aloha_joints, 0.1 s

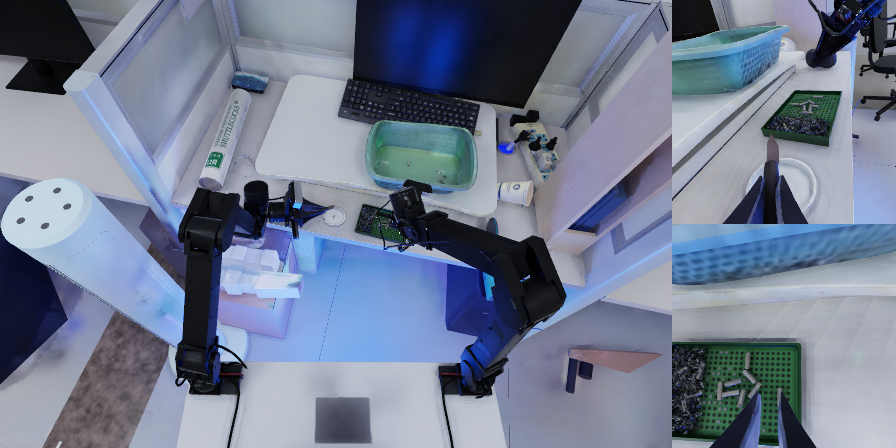R joints 27 95 56 -13 21 35, 394 -172 19, 63 -8 -77, -24 -97 -9, 13. L joints -9 134 66 52 71 22, 435 56 -8, 14 -99 -10, -99 -13 -7, 11. Camera -134 29 873, 51 -2 -86, 0 -100 2
[-0.153, 2.336, 1.156, 0.911, 1.233, 0.389, 0.12, 0.464, 1.662, 0.971, -0.223, 0.374, 0.618, 0.15]

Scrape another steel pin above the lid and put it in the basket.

[-0.153, 2.336, 1.156, 0.911, 1.233, 0.389, 0.00, 0.478, 1.691, 0.952, -0.203, 0.388, 0.627, 0.14]
